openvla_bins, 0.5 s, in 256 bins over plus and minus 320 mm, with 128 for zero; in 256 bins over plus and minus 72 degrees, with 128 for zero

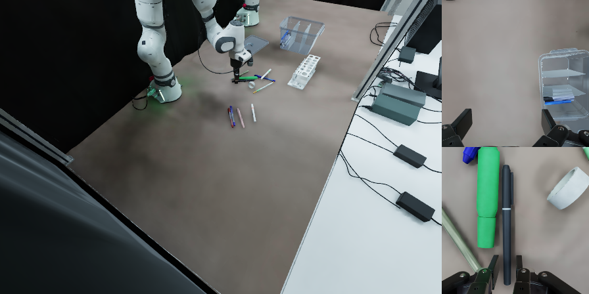R 100 -438 1302, 5 56 83, 4 83 -56, 25. L 690 -1107 1151, 9 50 86, -61 71 -35, 88. Camera 862, -6 -55 -83

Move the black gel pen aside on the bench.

128 124 122 128 128 128 1 128 128 128 128 128 128 255
